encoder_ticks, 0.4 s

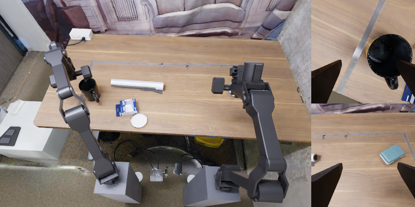R joints 0 70 74 -44 0 0, 355 -252 270, 76 -1 -65, -1 -100 0, 86. L joints 28 125 126 -77 0 4, 417 474 146, 21 10 -97, 41 -91 -1, 86. Camera -134 34 903, 51 3 -86, 5 -100 -1
2047,2849,2887,1548,2051,2053,86,2370,3473,3477,1175,2053,2097,86

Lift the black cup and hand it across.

2047,2849,2887,1548,2051,2053,86,2368,3506,3476,1184,2052,2097,37
